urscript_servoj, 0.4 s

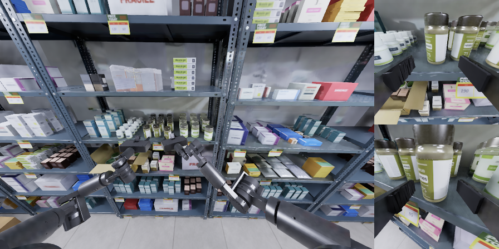R joints 154 -107 -115 -46 -22 41 30, 750 141 40, 89 43 -17, 43 -90 1, 70. L joints 44 61 -34 -107 22 83 -64, 719 333 45, 98 -1 -17, -1 -100 0, 71. Torso joints 204. Base. Camera 52 0 496, 89 0 -45, 0 -100 0
servoj([2.6896, -1.8639, -2.0122, -0.8063, -0.3831, 0.7072, 0.5212]) # right
rq_move(70) # right
servoj([0.7642, 1.0687, -0.5864, -1.8730, 0.3826, 1.4521, -1.1112]) # left
rq_move(66) # left
set_torso([0.204])
set_base([0.000, 0.000, 0.0000])

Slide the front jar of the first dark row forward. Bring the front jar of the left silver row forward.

servoj([2.6420, -1.8635, -2.0097, -0.9056, -0.4555, 0.7916, 0.5488]) # right
rq_move(53) # right
rq_move(68) # left
set_base([0.000, 0.000, -0.0002])
